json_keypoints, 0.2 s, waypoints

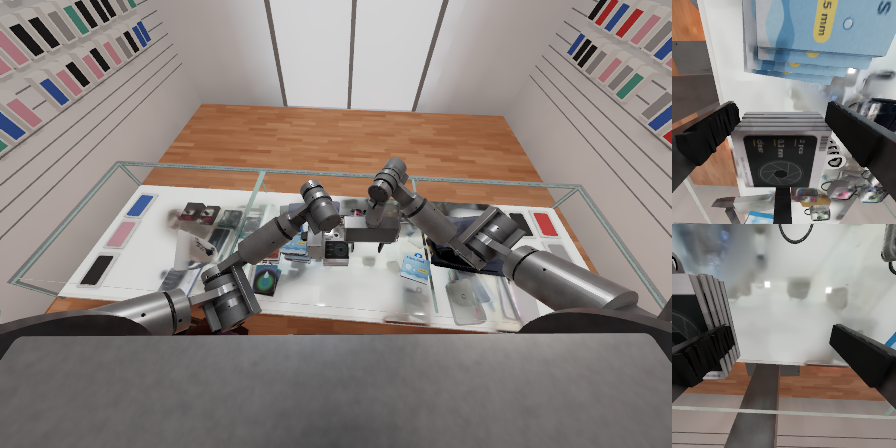R 446 -110 47, 0 0 -100, -2 -100 0, 89. L 449 56 47, 0 0 -100, 100 -1 0, 79. Base. Head 0 56. Camera 64 1 768, 56 -1 -83, -1 -100 0
{"right": {"points": [446.6, -110.5, 166.6, 447.3, -55.4, 46.9, 445.5, -164.4, 46.3]}, "left": {"points": [449.2, 56.3, 166.9, 498.5, 55.4, 46.8, 399.2, 56.8, 47.1]}, "base": [0.0, 0.0, 0.000], "head": [0.000, 0.975]}

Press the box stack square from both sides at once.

{"right": {"points": [445.7, -110.2, 159.3, 446.3, -56.1, 39.6, 444.6, -163.0, 39.0]}, "left": {"points": [449.8, 55.8, 159.3, 496.2, 55.8, 39.2, 402.8, 57.1, 39.5]}, "base": [0.0, 0.0, 0.001], "head": [0.000, 0.974]}
